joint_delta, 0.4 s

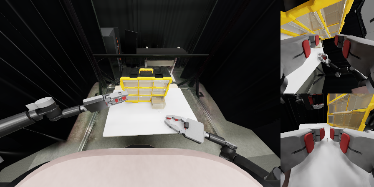R joints -113 67 -96 62 -49 73 -142, 353 -220 34, 46 88 -9, 88 -47 0, 24. L joints -103 -38 136 -108 -151 22 34, 458 98 216, 43 -90 -8, -24 -20 95, 61. Torso joints 17. Base. Camera 78 -1 672, 66 -1 -75, -1 -100 0

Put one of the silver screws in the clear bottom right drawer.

R508504495489500500498501 L500500500500500500500499 B500500500
